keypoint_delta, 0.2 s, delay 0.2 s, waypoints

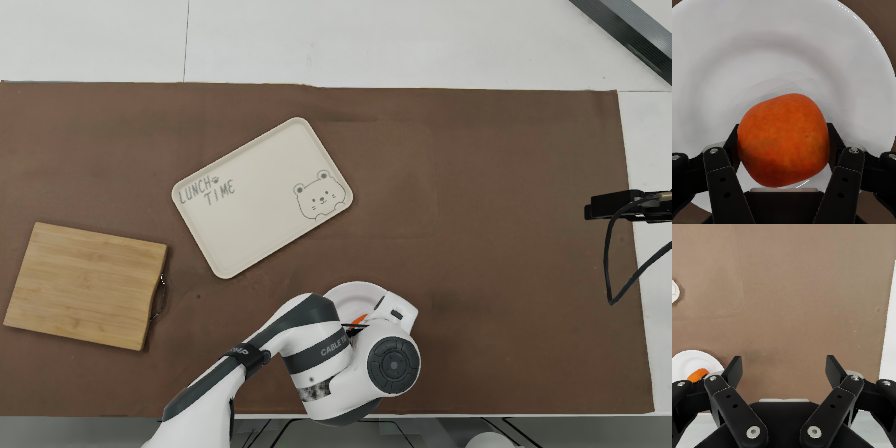R 409 501 93, -3 100 7, 100 3 -5, 88. L 82 823 -105, 0 100 0, 98 0 19, 65. Camera 872, 2 99 16, 100 -2 0

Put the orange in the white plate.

L500500499521500506478500498
